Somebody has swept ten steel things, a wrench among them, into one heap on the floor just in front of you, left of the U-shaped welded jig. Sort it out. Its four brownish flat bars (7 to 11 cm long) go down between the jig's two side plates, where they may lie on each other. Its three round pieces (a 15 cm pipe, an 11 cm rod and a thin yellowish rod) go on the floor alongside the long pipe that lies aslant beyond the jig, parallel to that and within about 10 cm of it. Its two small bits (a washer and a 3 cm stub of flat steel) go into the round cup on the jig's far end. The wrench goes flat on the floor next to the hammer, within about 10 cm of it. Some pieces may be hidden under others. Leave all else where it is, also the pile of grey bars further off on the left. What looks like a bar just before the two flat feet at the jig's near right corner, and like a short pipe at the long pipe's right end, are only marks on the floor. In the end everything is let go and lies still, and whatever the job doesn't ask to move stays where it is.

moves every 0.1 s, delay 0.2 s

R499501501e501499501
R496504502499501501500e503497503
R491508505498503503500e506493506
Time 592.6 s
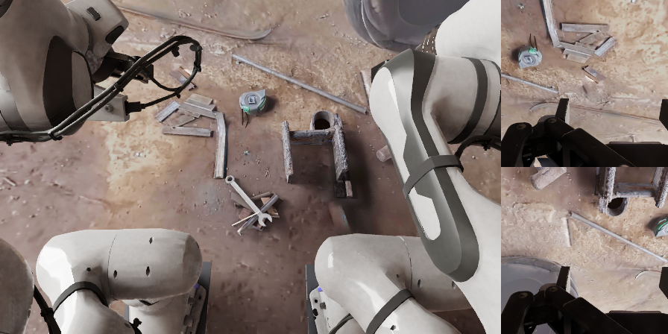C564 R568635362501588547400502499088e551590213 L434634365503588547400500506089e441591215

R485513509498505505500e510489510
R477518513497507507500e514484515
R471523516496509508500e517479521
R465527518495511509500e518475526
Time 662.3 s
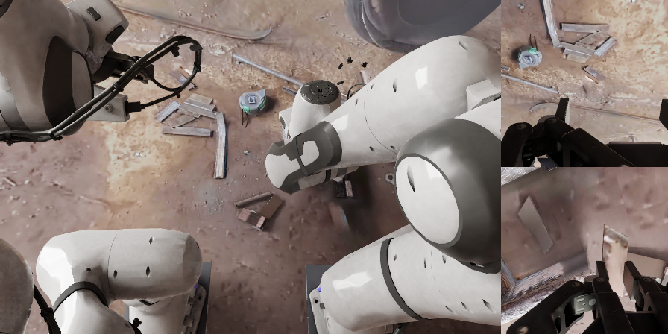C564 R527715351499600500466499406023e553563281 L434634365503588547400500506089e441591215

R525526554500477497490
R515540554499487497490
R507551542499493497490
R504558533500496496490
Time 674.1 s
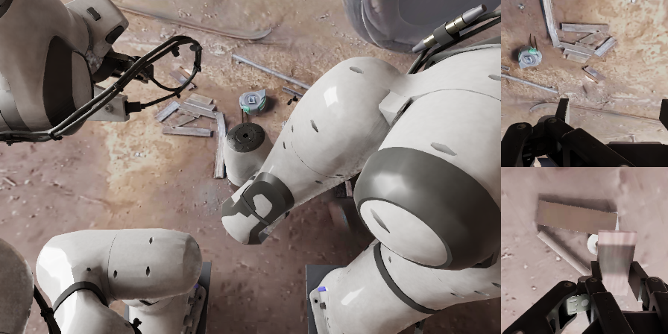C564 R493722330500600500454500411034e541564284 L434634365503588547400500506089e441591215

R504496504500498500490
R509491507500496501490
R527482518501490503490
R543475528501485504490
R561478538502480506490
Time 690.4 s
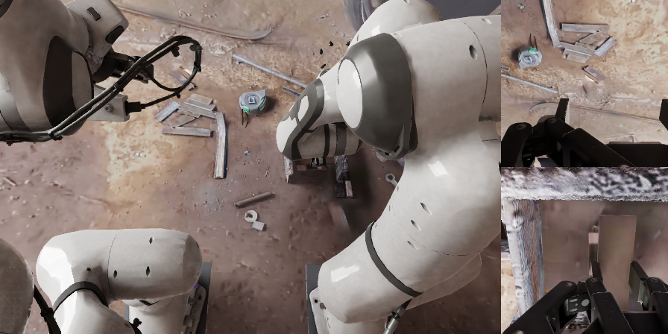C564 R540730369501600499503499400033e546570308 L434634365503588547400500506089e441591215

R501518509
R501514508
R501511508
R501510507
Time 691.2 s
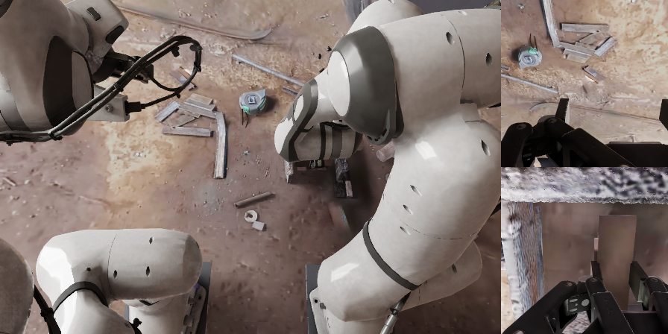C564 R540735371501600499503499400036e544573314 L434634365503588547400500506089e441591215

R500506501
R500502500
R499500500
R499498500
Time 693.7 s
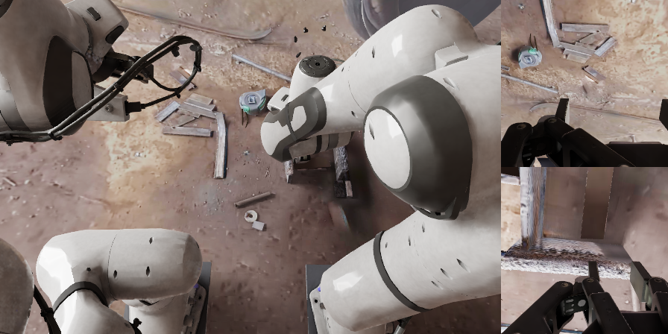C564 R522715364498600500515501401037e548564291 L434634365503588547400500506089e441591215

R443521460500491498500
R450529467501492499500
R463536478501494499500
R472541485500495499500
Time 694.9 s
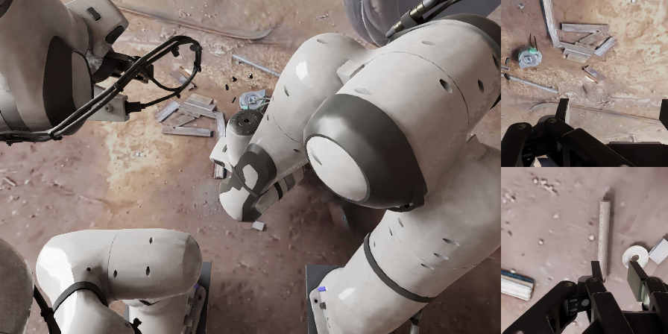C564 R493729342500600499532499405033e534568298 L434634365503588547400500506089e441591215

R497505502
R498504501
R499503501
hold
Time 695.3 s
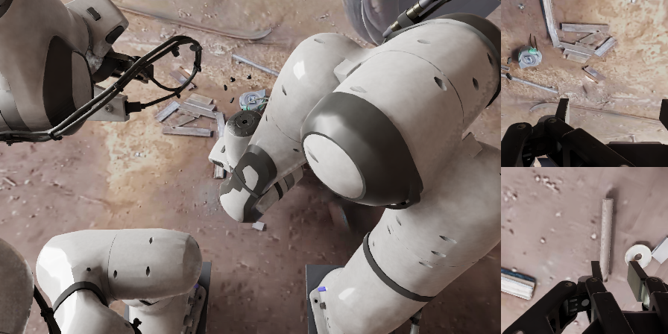C564 R492729343500600500532500405033e533569299 L434634365503588547400500506089e441591215

hold
hold
hold
hold
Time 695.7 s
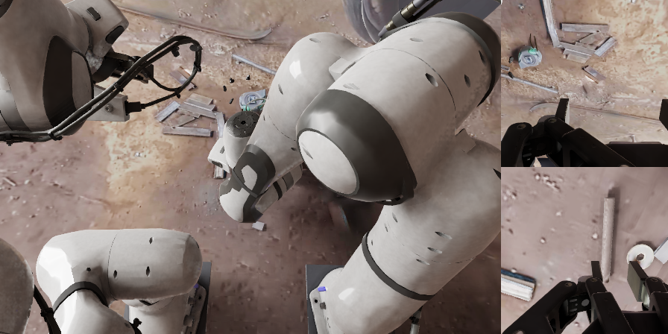C564 R492730343500600500532500405033e532570300 L434634365503588547400500506089e441591215

hold
hold
R502505500500500500491
R504512501500499500491
R504520501500499500493
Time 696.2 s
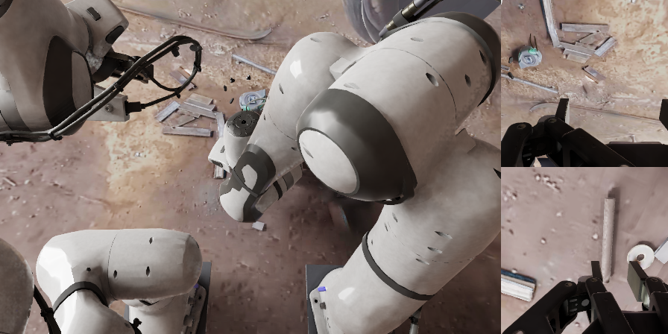C564 R492730343500600500532500405032e532570300 L434634365503588547400500506089e441591215

R505527500
R505527500
R503525501
R501521502
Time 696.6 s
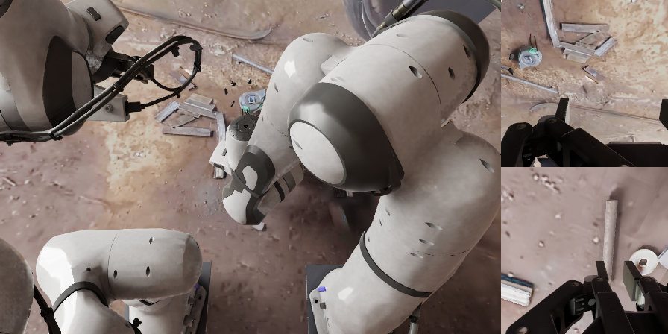C564 R493734343500600500533500406024e530572303 L434634365503588547400500506089e441591215

R500517503
R499514503
R499513502
R499511502
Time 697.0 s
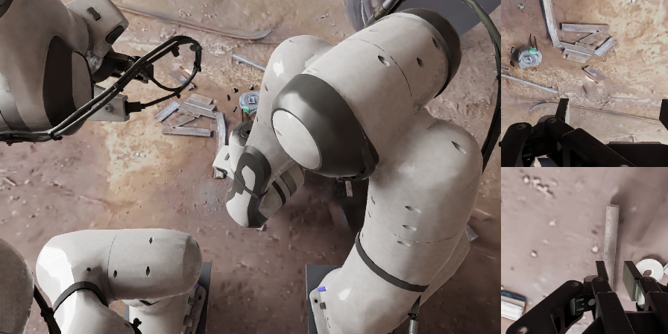C564 R494740343500600500533500406024e527575308 L434634365503588547400500506089e441591215

R500511501
R500508501
R501506501
R500504501
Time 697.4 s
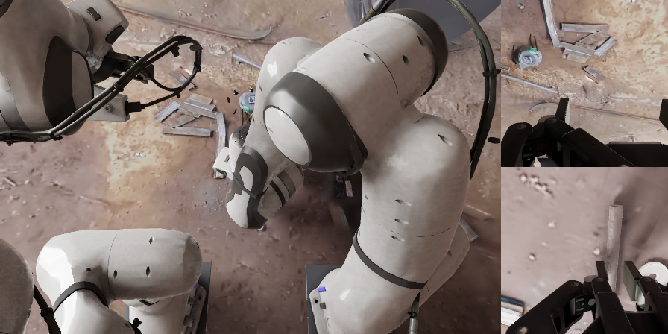C564 R493742343499600499533500406024e525577310 L434634365503588547400500506089e441591215

R501503502
R500502502
R501502502
R500502501500500499475
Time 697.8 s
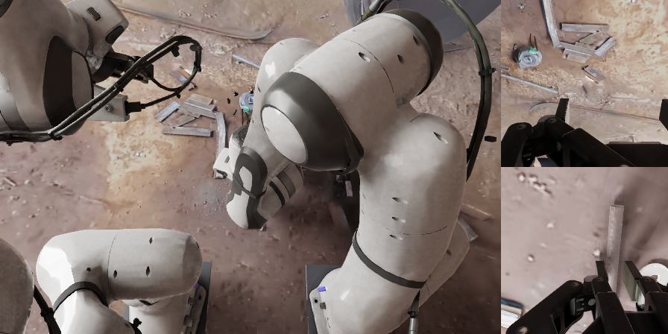C564 R493743343500600499533500406024e524577311 L434634365503588547400500506089e441591215

R500502500500500499475
R500501500500500500478
R501501500500501500488
R501501500500501500488
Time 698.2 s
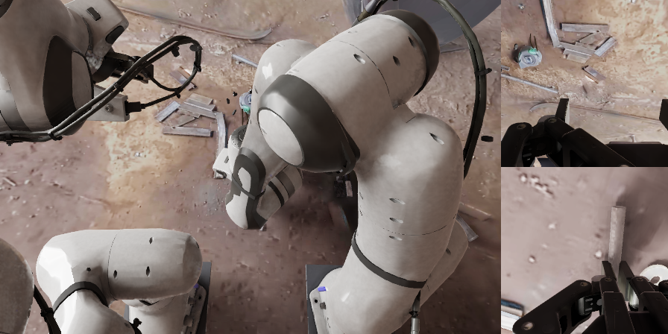C564 R493743343500600500533500406012e523578311 L434634365503588547400500506089e441591215

R501501500500501500488
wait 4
R501496500
R501491500
R501478500
R501464500
R501446499
R503432497
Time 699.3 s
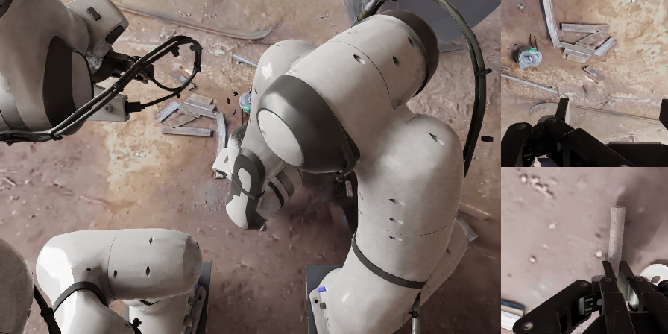C564 R493743344500600500532500405012e524577310 L434634365503588547400500506089e441591215

R505434495
R507442493
R510459491
R510475490499497499490
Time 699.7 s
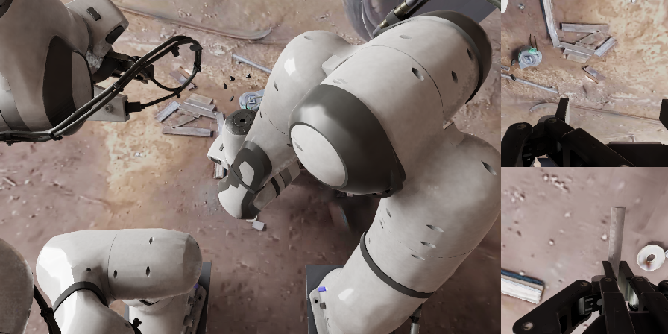C564 R491730346500600501530501405012e531570301 L434634365503588547400500506089e441591215

R510485491498497499490
R508490492498497499490
R507491494498498499490
R506491494
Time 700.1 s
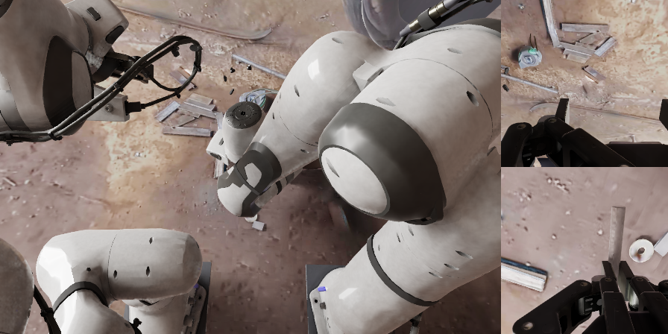C564 R492724345500600502530502405012e536567294 L434634365503588547400500506089e441591215

R505491496
R504492497
R502494498
R501497499
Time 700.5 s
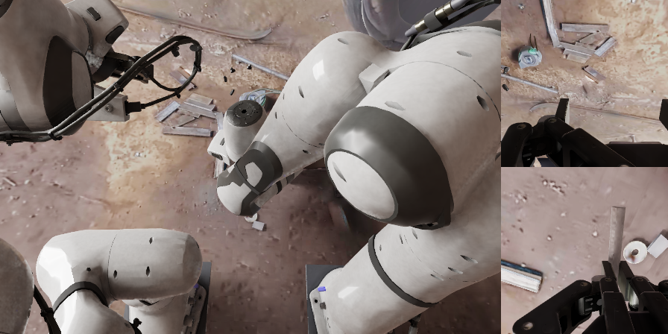C564 R493722344501600500532500405012e538566292 L434634365503588547400500506089e441591215

hold
R499502500
R499503501
R499503501
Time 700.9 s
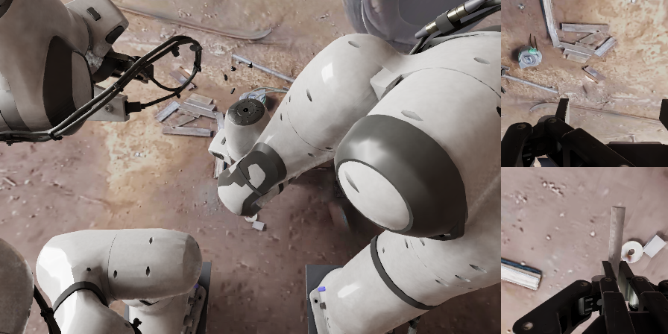C564 R494721343501600500532500405012e539565290 L434634365503588547400500506089e441591215

R499503501
R499503501
R499503501
R499503501
R499502501
R498502502
R498501502
R498500503
R498500502
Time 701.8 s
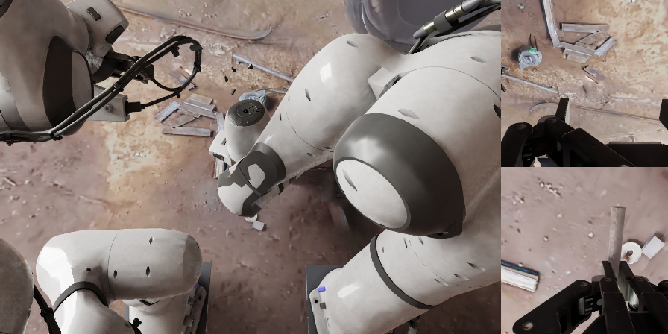C564 R494721343501600499532499405012e539565291 L434634365503588547400500506089e441591215

R499500502
hold
hold
hold
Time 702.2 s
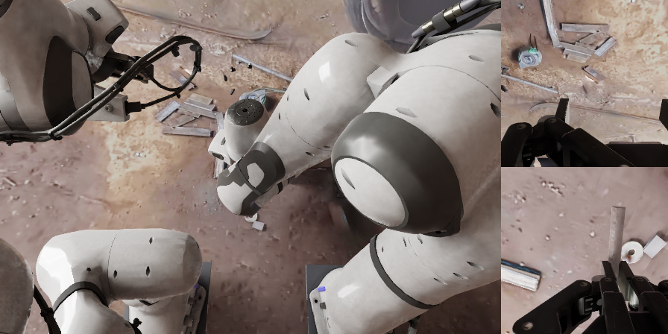C564 R493721343501600499532499405012e539566291 L434634365503588547400500506089e441591215

R502495506500501501490
R505491512500503501490
R513483531500507500490
R521476546500511500490
R529478563500515499490
R534483573499516499490
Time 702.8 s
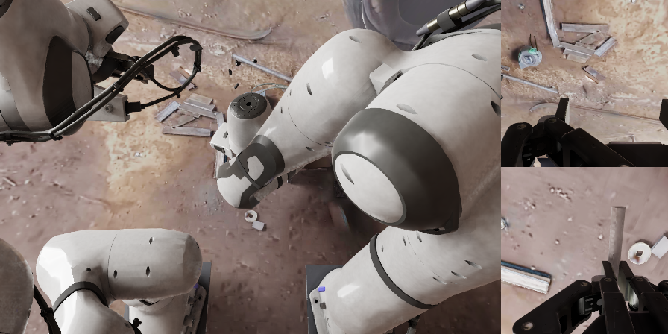C564 R495720348500600500527500404012e540566292 L434634365503588547400500506089e441591215

R536490577498517499490
R536497579498517498490
R533503580497517498490
R531506580497517499490
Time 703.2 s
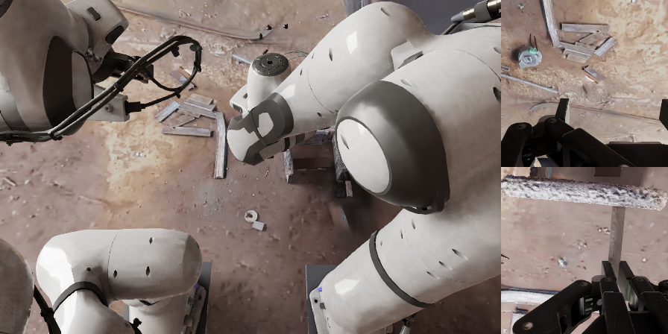C564 R505714371499600502509503400012e542567296 L434634365503588547400500506089e441591215

R530508581496518499490
R529508582496518499490
R529508583496518499490
R529508584497518499490
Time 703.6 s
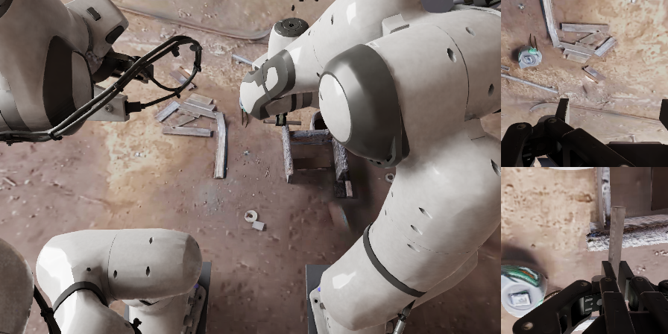C564 R516714395499600503489503401012e541572309 L434634365503588547400500506089e441591215

R528508585497519499490
R528508585497520500490
R527510585497519500490
R527513585497518500490
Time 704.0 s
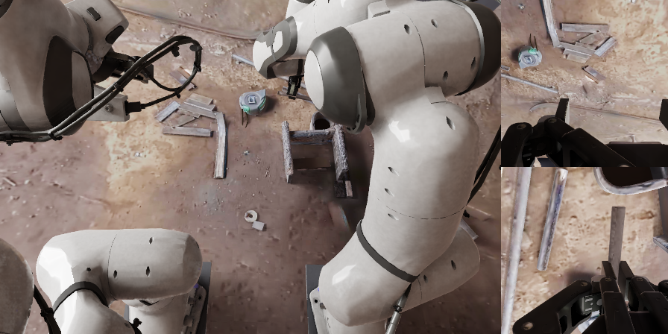C564 R527715420500600503472502404012e540581323 L434634365503588547400500506089e441591215

R524521578496515499490
R521528572497512499490
R514536558497508499490
R509542546497505500490
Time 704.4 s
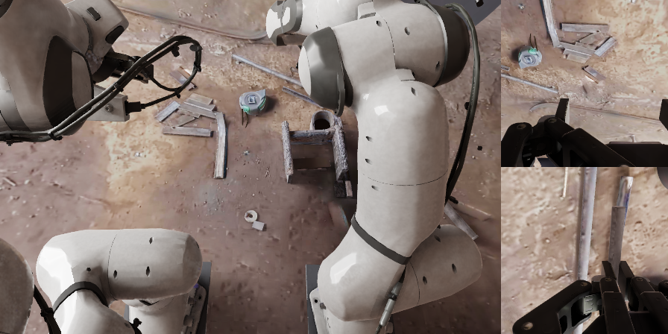C564 R537717443500600502456502410012e540594337 L434634365503588547400500506089e441591215

R503540530497503500490
R498536519498502500490
R495529511
R493524506
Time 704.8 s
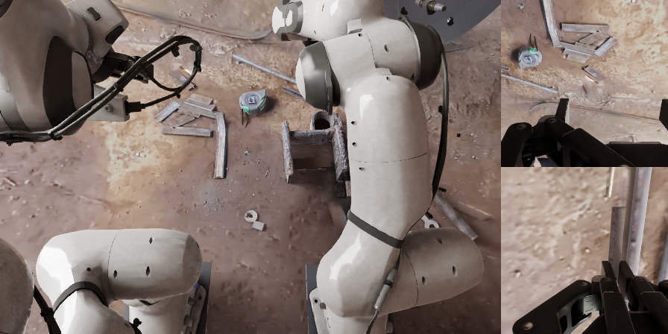C564 R542729455500600501452501412012e541610347 L434634365503588547400500506089e441591215

R494516504
R495511503
R495505503
R495502503
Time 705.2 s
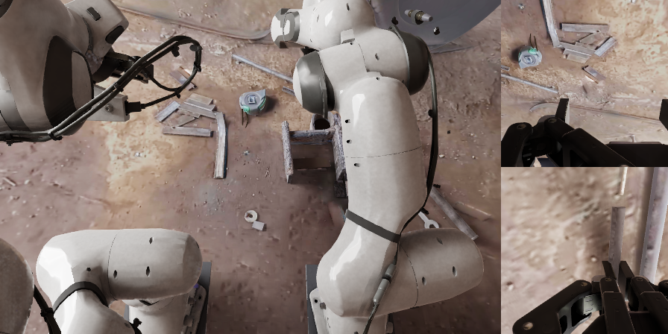C564 R542737456501600500453501412012e541617350 L434634365503588547400500506089e441591215

R495500503
R495499502
R495499501499502501514
R495500501499502501511
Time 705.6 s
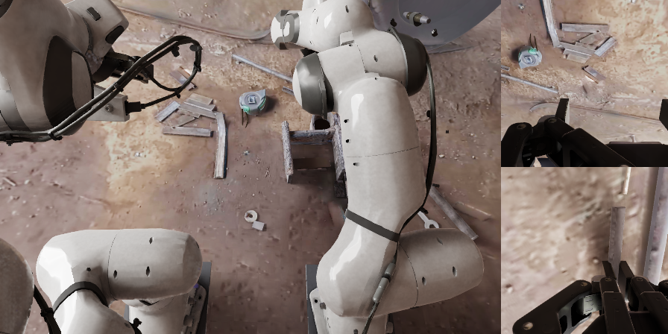C564 R542738457501600500453501412012e541618351 L434634365503588547400500506089e441591215

R496500500499502501511
R498501499
R499501497
R500501497
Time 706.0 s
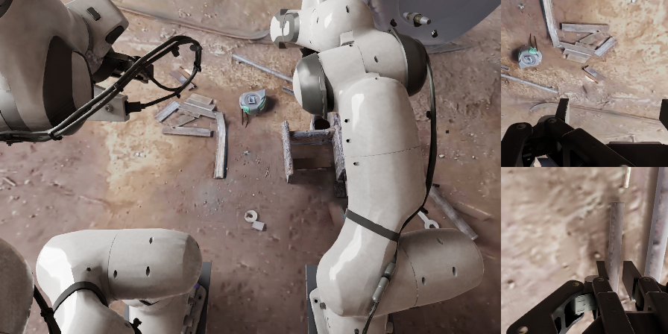C564 R541738458500600501451501413023e541618351 L434634365503588547400500506089e441591215

R500500498
hold
hold
hold
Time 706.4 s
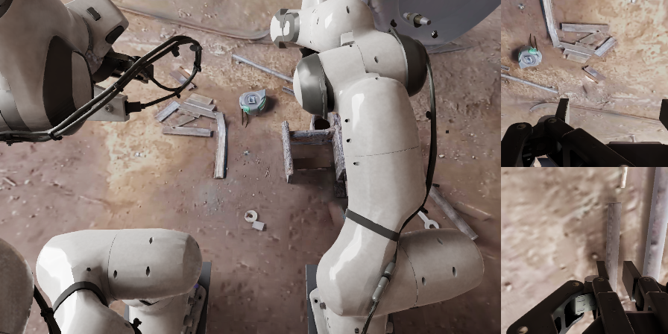C564 R541738457500600500451500413023e542619351 L434634365503588547400500506089e441591215

hold
R500493500
R500486500
R500466499
R501448498
R499437488
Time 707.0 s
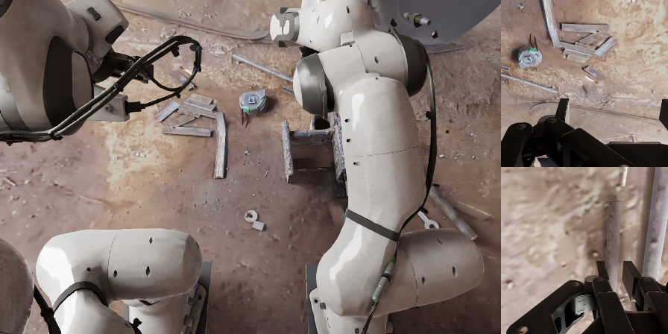C564 R541737458500600500451500413023e542618350 L434634365503588547400500506089e441591215

R497433479500502499500
R490449455499503498504
R484466433499503498500
R478483413498503497506
